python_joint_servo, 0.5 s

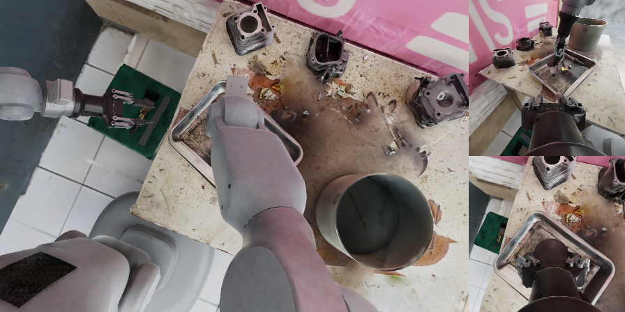R joints -112 -68 53 100 154 -28 15, 499 -167 72, 17 5 -98, 28 -96 0, 96. L joints 115 49 -52 -117 -91 -8 4, 434 45 107, 31 -67 -67, -91 -42 0, 39. Camera 351 -227 876, 9 4 -100, 39 -92 0
right.servo_j([-1.960, -1.191, 0.919, 1.739, 2.694, -0.486, 0.268])
right.gripper.move(0.096)
left.servo_j([2.012, 0.850, -0.903, -2.041, -1.597, -0.146, 0.073])
left.gripper.move(0.039)

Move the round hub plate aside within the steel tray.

right.servo_j([-1.982, -1.202, 0.952, 1.704, 2.713, -0.501, 0.291])
right.gripper.move(0.055)
left.gripper.move(0.040)
